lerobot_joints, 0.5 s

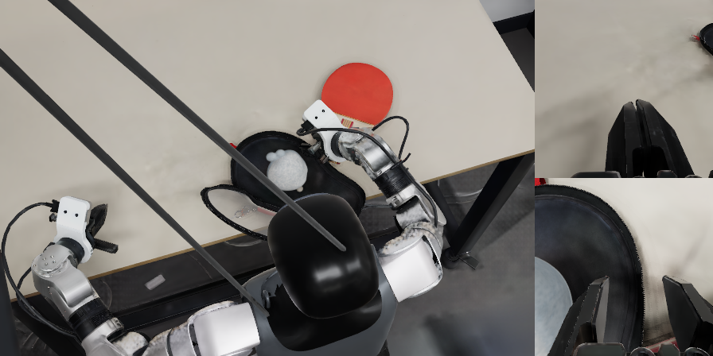R joints -32 -32 13 4 26 62 19, 376 -143 33, 62 33 -71, 46 -89 -1, 37. L joints -12 53 16 17 -23 25 -64, 331 271 106, 71 -55 -43, -60 -80 2, 0. Camera -238 158 1187, 44 -15 -89, -33 -94 0
{"right_j1.pos": -31.8, "right_j2.pos": -32.1, "right_j3.pos": 12.5, "right_j4.pos": 3.6, "right_j5.pos": 26.1, "right_j6.pos": 62.4, "right_j7.pos": 18.8, "right_grip.pos": 45, "left_j1.pos": -12.1, "left_j2.pos": 52.9, "left_j3.pos": 15.6, "left_j4.pos": 16.7, "left_j5.pos": -22.8, "left_j6.pos": 24.8, "left_j7.pos": -64.5, "left_grip.pos": 0}

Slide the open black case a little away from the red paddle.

{"right_j1.pos": -29.8, "right_j2.pos": -30.6, "right_j3.pos": 14.6, "right_j4.pos": 7.9, "right_j5.pos": 24.0, "right_j6.pos": 56.1, "right_j7.pos": 19.1, "right_grip.pos": 43, "left_j1.pos": -12.1, "left_j2.pos": 52.9, "left_j3.pos": 15.6, "left_j4.pos": 16.7, "left_j5.pos": -22.8, "left_j6.pos": 24.8, "left_j7.pos": -64.5, "left_grip.pos": 0}
